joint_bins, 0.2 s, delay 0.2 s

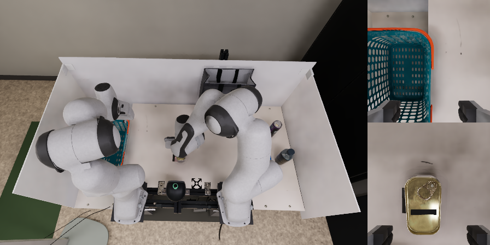R joints 26 26 17 -150 2 166 83, 256 2 106, -21 1 -98, 3 -100 -1, 77. L joints 13 -9 1 -156 2 142 57, 370 373 242, -9 0 -100, 0 -100 0, 60. Camera -192 -5 1287, 47 0 -88, 2 -100 1

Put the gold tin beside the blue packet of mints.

128 128 128 128 128 128 128 254 128 128 128 128 128 128 128 196
